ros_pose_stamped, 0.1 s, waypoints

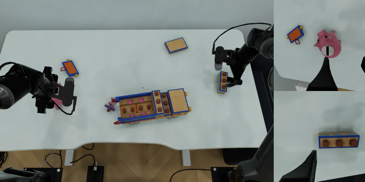R 407 -376 98, -1 0 -100, 97 -23 -1, 98. L 280 286 188, 25 6 -97, -97 8 -24, 58. Camera -3 6 854, 40 -1 -92, 0 -100 1
right_pose: {position: {x: 0.4075, y: -0.3758, z: 0.0977}, orientation: {x: -0.784, y: -0.621, z: 0.002, w: 0.004}}
right_gripper: {position: 0.0981}
left_pose: {position: {x: 0.2798, y: 0.2858, z: 0.1882}, orientation: {x: -0.677, y: 0.725, z: -0.061, w: 0.112}}
left_gripper: {position: 0.0585}

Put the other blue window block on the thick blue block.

right_pose: {position: {x: 0.4072, y: -0.3794, z: 0.0942}, orientation: {x: -0.780, y: -0.626, z: 0.002, w: 0.004}}
right_gripper: {position: 0.0982}
left_pose: {position: {x: 0.2799, y: 0.2860, z: 0.1881}, orientation: {x: -0.678, y: 0.724, z: -0.061, w: 0.114}}
